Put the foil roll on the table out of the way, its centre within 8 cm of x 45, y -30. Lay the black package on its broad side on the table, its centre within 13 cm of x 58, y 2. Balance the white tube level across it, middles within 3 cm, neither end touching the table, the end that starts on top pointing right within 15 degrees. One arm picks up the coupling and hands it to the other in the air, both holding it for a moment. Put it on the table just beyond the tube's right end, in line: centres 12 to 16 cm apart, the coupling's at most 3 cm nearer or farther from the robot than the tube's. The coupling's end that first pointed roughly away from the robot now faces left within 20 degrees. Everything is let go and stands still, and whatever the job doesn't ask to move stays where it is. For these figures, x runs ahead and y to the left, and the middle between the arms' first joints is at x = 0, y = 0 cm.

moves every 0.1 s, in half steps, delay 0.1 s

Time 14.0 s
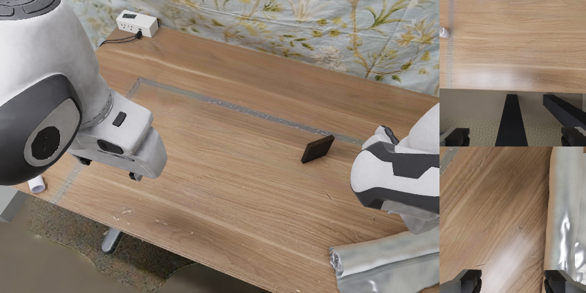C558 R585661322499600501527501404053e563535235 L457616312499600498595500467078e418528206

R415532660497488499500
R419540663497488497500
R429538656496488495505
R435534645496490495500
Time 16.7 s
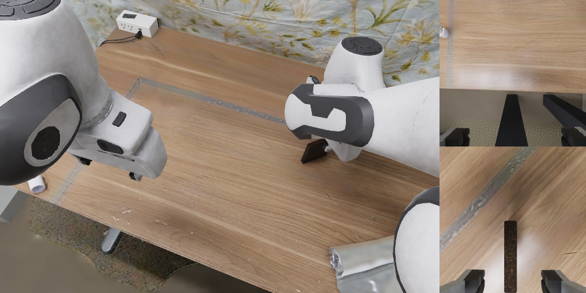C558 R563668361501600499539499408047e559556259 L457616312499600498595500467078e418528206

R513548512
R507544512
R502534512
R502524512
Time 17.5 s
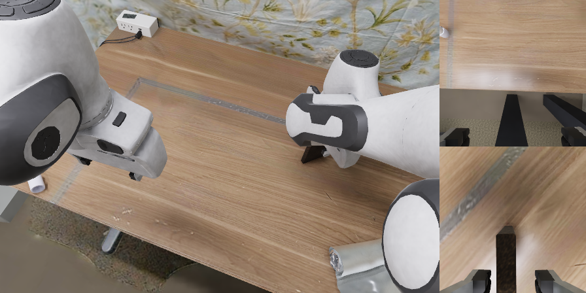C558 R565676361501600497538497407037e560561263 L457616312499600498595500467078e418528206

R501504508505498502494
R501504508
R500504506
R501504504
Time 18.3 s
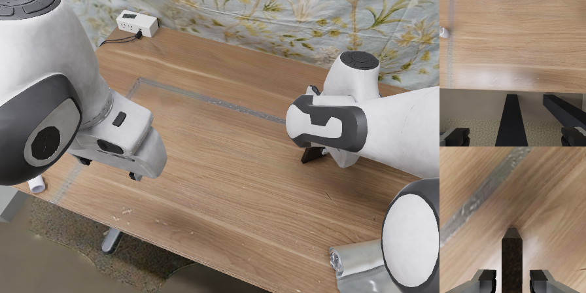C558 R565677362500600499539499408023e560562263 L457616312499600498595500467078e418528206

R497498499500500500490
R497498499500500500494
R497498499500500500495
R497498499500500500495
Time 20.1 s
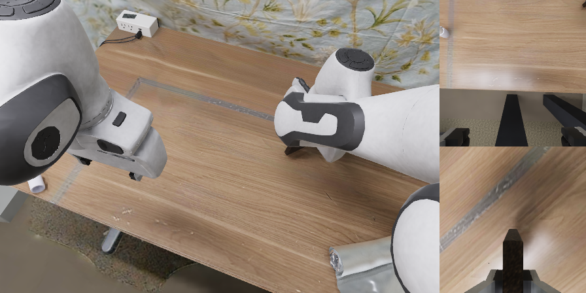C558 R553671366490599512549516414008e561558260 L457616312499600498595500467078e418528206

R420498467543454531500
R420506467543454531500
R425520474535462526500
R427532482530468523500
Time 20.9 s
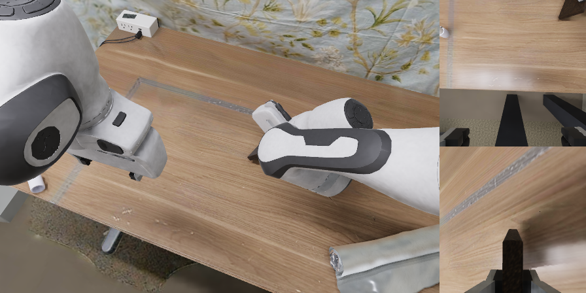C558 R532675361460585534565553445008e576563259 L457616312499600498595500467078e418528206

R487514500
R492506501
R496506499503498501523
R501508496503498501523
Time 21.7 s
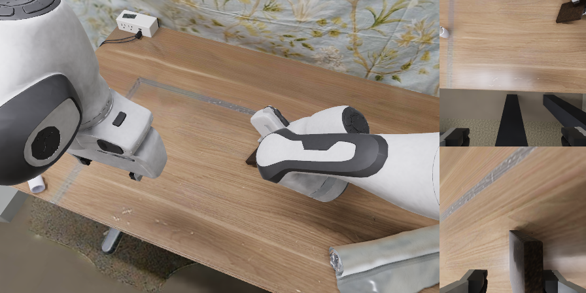C558 R531678360459584535565554446046e577566260 L457616312499600498595500467078e418528206

R500524489501498502522
R498526490501498502514
R500530489502498499513
R502534489502498499505
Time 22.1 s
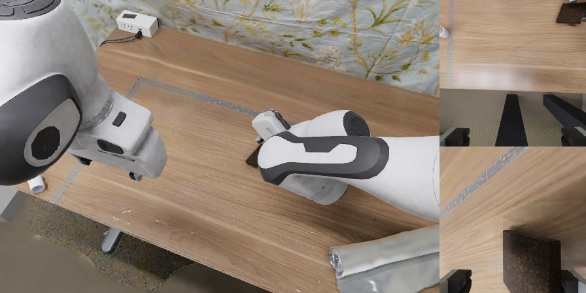C558 R532681360458584534564554446070e578568260 L457616312499600498595500467078e418528206

R508528487502498499507
R513522483500498500505
R520514478
R523510475
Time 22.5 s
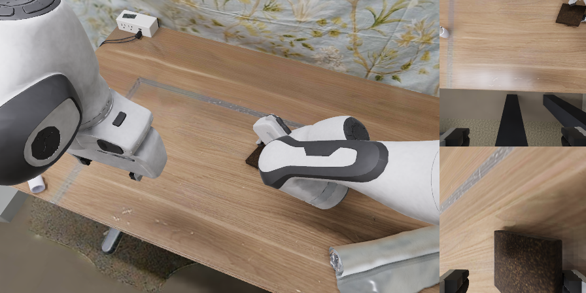C558 R533683359458584535564554446074e579569260 L457616312499600498595500467078e418528206

R515506477
R504504482
R495500485
R491500488
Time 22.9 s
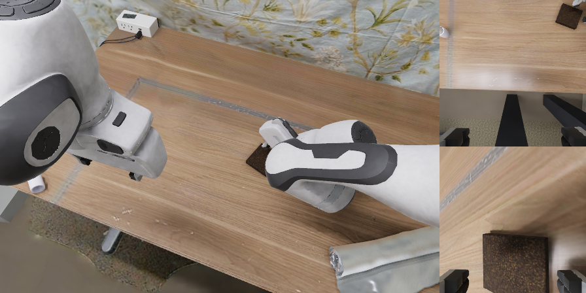C558 R537685357459584535564554445074e581569259 L457616312499600498595500467078e418528206

R491500488
R494500489
R497500491
R500500494
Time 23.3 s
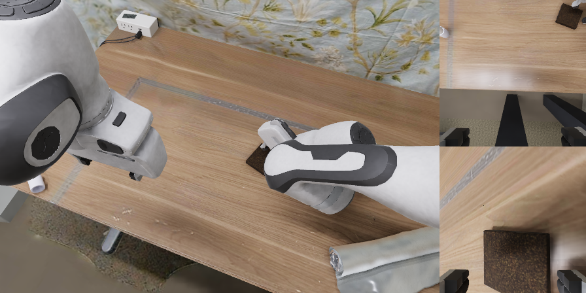C558 R536685356458584534564554446074e582569259 L457616312499600498595500467078e418528206

hold
hold
hold
hold
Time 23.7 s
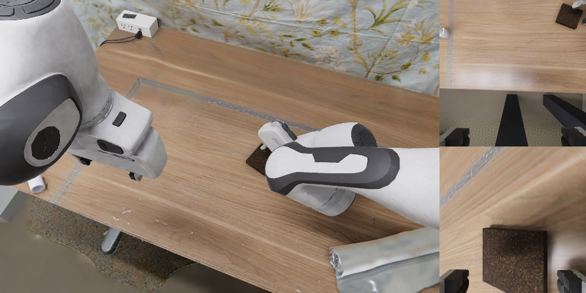C558 R536684356458584534565554447074e582569259 L457616312499600498595500467078e418528206

hold
R498488501 L494502506497496499482
R500476500 L490504512494492496482
R505450496 L476508528487484492494
R510428492498502501500 L466510540481476490507
R524412479489510506494 L452516560471466485500
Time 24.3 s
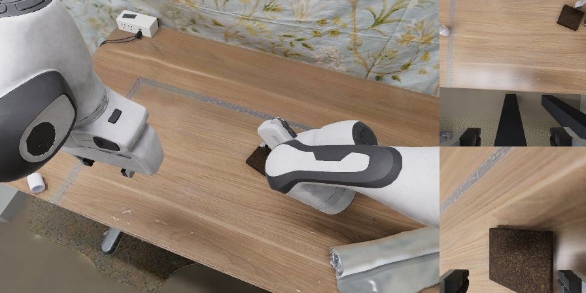C558 R535681356457583536564556447074e583568258 L455616313501600496596497471059e418528207

R535404466480516509494 L444520574463460481500
R552416449468528518489 L433524592456452478500
R565430438460538525494 L427528605451446475500
R574448429452546532494 L422532613448444474500
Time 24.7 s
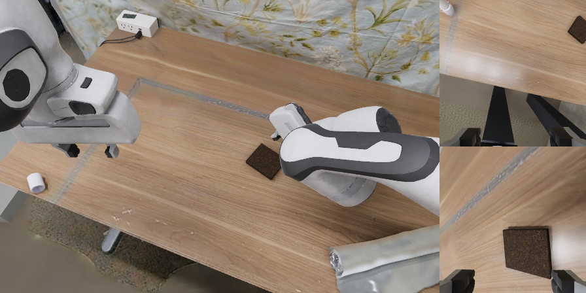C558 R540669354455582535556556439061e586560250 L446618322514598483599485493059e420524220

R577460423449550535500 L419534618447444472500
R577464423448552538500 L418534621447444472500
R573464427448552540500 L419534623447444472500
R570460428448552540500 L418534625447446472500
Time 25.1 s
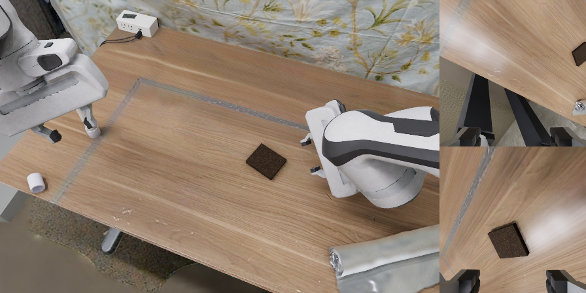C558 R554664345448581528528548417055e591553240 L434621336536588469592472528059e423523244

R568458431448554540500 L418534627446444475500
R567456431448554540500 L417536628446444475500
R567456433448554540500 L417536628446444475500
R559458438452548539500 L414536627447444472500
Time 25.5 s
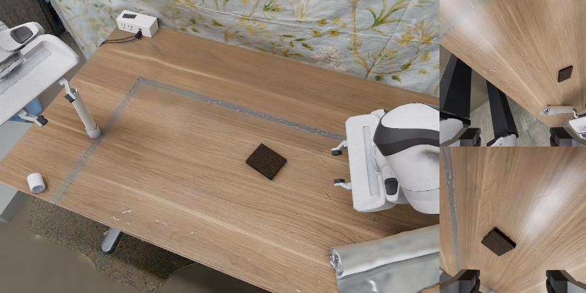C558 R566659336439575525496529404055e594549231 L422624351558573464574471560059e423530269

R552460445457544535500 L412536627447444472500
R538466459465534527500 L411538626449446472500
R524474468471526521500 L412540621449448472500
R510480480479516514500 L419552612453454475500
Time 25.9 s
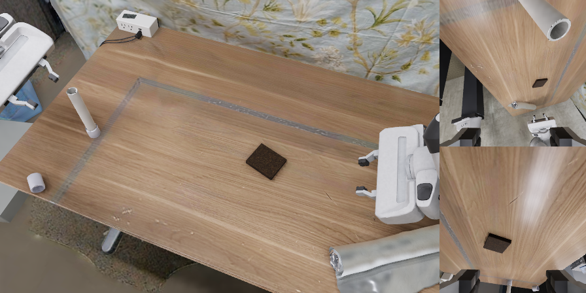C558 R575655329433569526472509404055e595546225 L409628367579554470547479586059e416544290

R500484487486510507500 L424564602458460477500
R495486493491506505500 L438586586465468481500
R494488494493504505500 L448600574470474483500
R494488496493502505500 L463612556478484487500
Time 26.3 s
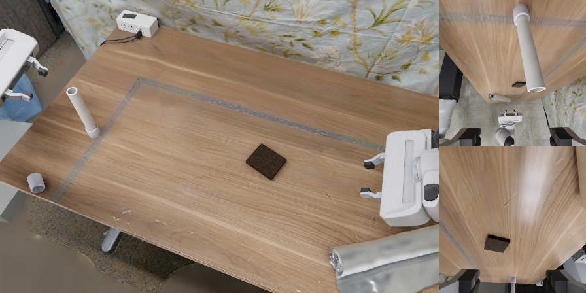C558 R577655327432568526468503405055e595545223 L398638380589541481524493597059e405561302

R496488495492502503500 L471616544483490489500
R499490496494502502500 L481608530490496491500
R499492498 L485598524494498494500
R498496501 L489574521
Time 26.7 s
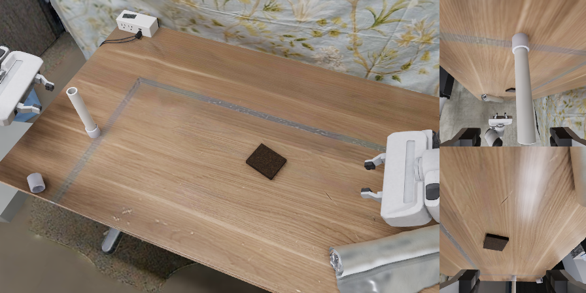C558 R576653326431568525467501406055e593544223 L394655384592535484518500598059e399576307

L490556520
R498502501 L492532520
R498504501 L493516517
L495506517
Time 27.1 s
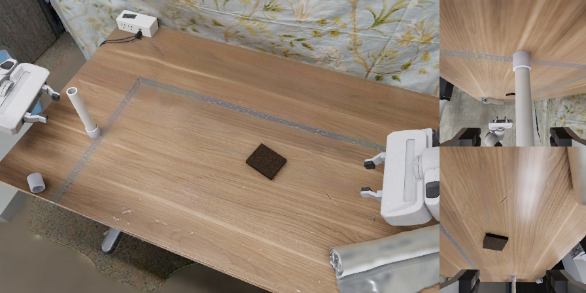C558 R576653326431568524467500406055e592543224 L393663385592534483518501598059e397583309

L495502515
L496504512
L496504512
L497506510
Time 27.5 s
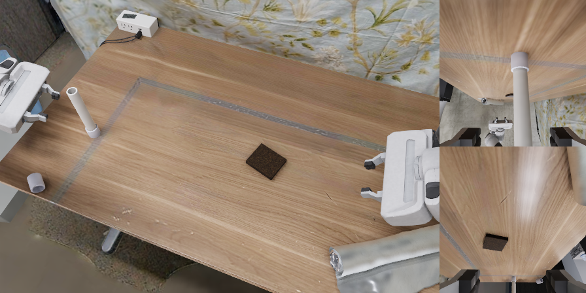C558 R576653326431568524467500406055e592543224 L393663386592535483518500598059e397584309

L498506507
L499504504
hold
hold
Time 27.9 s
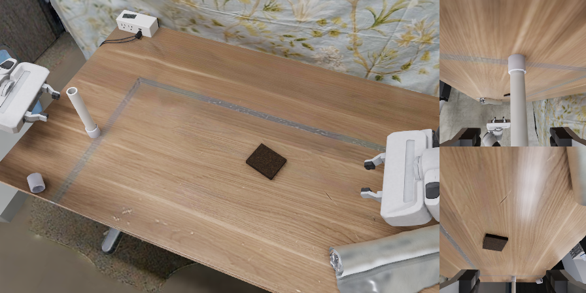C558 R576653326431568524467500406055e592543224 L392664387593534484517500599059e396586309

L502496499
L501496497
L501496496
L501496496
L501496496
R503498503 L501496496
R503498503 L501498496
R503498503
R503498503
R503498503
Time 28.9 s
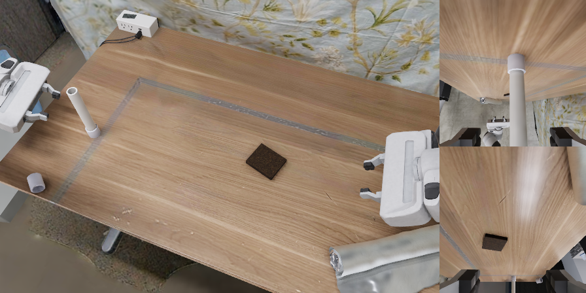C558 R576653326431568524467500406055e592543224 L392664387593534484517500599059e396586309

hold
hold
hold
hold
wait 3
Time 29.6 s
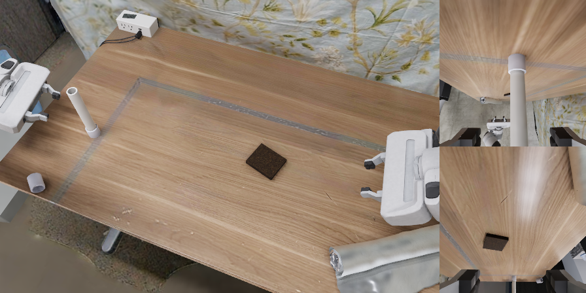C558 R576653327431568524467500406055e592543224 L392664387593533484517501599059e396586309

hold
hold
hold
hold
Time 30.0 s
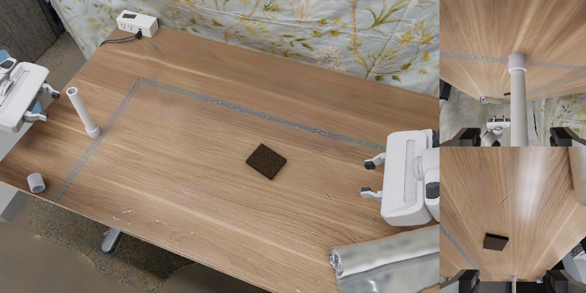C558 R576653327431568524467500406055e592543224 L392664386593533484517501599059e396585309

hold
L511506500
L522510501
L547518500
L566526500
L583532500
L593534498
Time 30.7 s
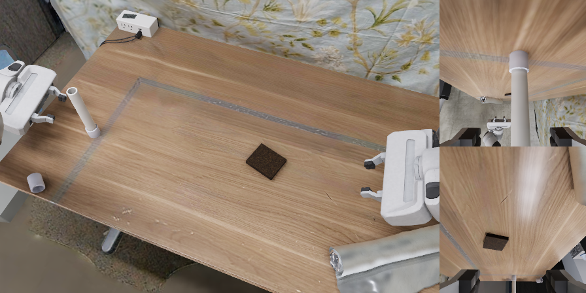C558 R576653327431568524467500406055e592543224 L398666386593533482518502598059e399584310

L582530498
L569522496504496501500
L545514496506496500500
L528508501506494500500
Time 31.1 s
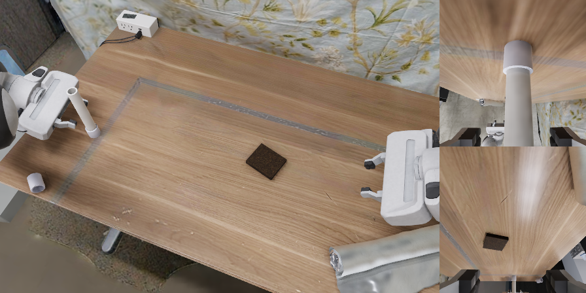C558 R576653327431568524467500406055e592543224 L410670385592534481520503598059e405581311

L514504503506494500494
L506502506506494500494
L505502509506496500491
L505502509506496500500
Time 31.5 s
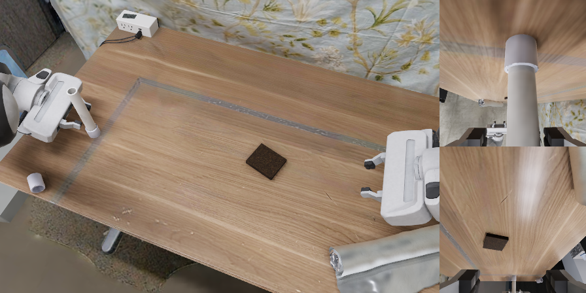C558 R576653327431568524467500406055e592543224 L412671383592534481519502598049e406579311

L506504511504496501500
L506504511504496501500
L505504509
L504502505
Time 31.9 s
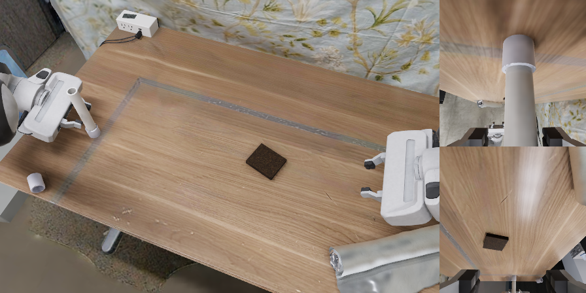C558 R576653327431568524467500406055e592543224 L412671384592534483518501598046e406579311

hold
hold
L498498501499500498494
L498498501499500498494
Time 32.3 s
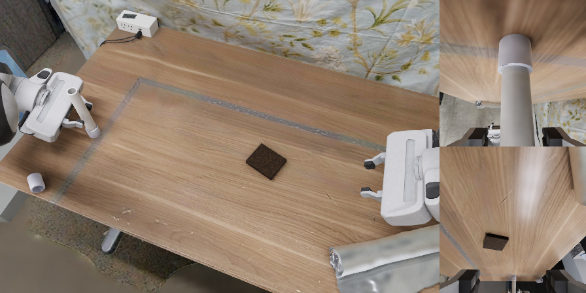C558 R576653327431568524467500406055e592543224 L413671385592534484517500598045e406579311

L498500501499500498489
L498500501499500498489
L498500501499500498489
L498500501500500500489
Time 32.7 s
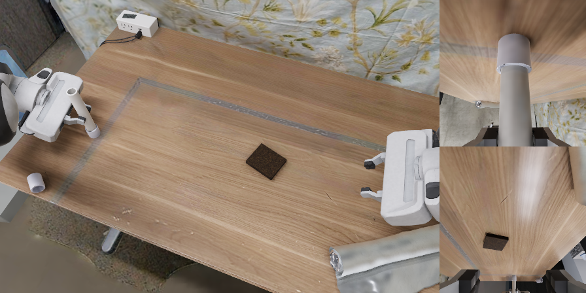C558 R576653327431568524467500406055e592543224 L413671385592534484517500599026e406579311

L498500501500500500494
L500500500500500500494
L500500500500500500494
L500500500500500500504
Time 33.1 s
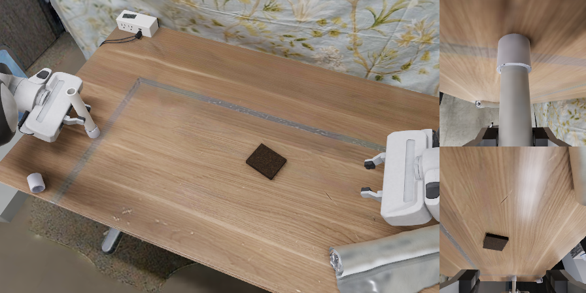C558 R576653327431568524467500406055e592543224 L412671385593534484517500599027e406578310

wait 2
L504492499
L508484499
L524474496501500504500
L539466490501502508500
L567462484505502519500
L592464477506502530500
L622470467509504543500
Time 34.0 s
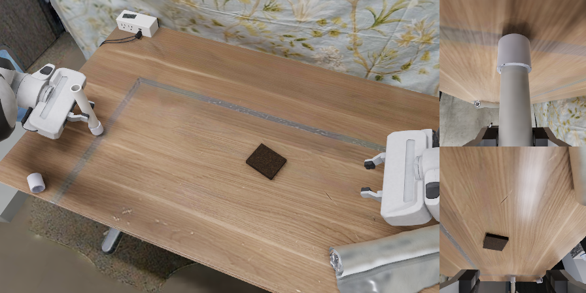C558 R576653327431568524467500406055e592543224 L417668385592537485517499599027e410573309

L641474453511506554500
L657486441513508565500
L663496433515508571500
L664502430515506576500
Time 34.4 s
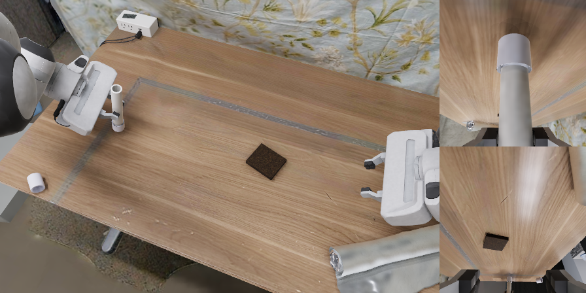C558 R576653327431568524467500406055e592543224 L440667384579560486520496598027e426558303

L660506430515506577500
L655508435515506577500
L653508440517504577500
L652508449519504576500
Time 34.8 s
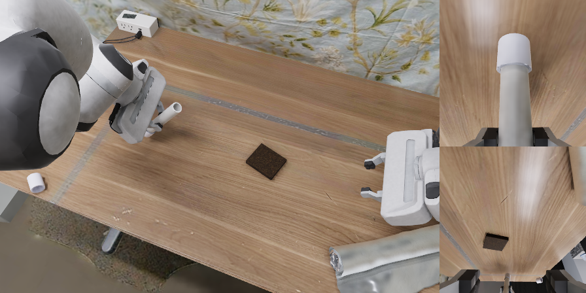C558 R576653327431568524467500406055e592543224 L468670375550586489526497597027e446547291

L650510456521504575500
L650510463521504575500
L651512471523502575500
L648520480524502572500
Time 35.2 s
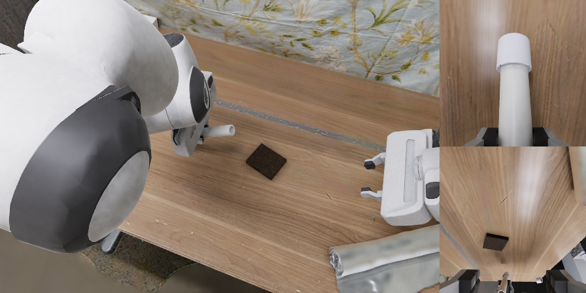C558 R576653327431568524467500406055e592543224 L494671366515599495531500595027e464546281

L650528491524502568500
L639532501522502560500
L627532509520500555500
L602528518518500543500
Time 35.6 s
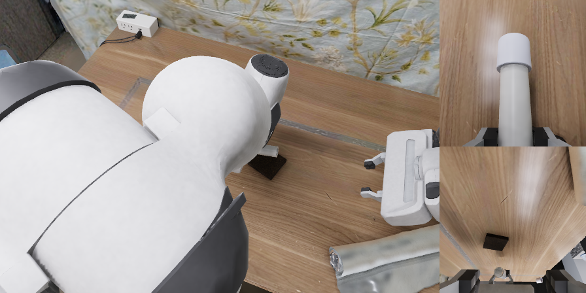C558 R576653327431568524467500406055e592543224 L517674358485599503534502594027e482553271

L585524523517500534500
L558518526513498525500
L542510527511498517500
L522502526509498514500
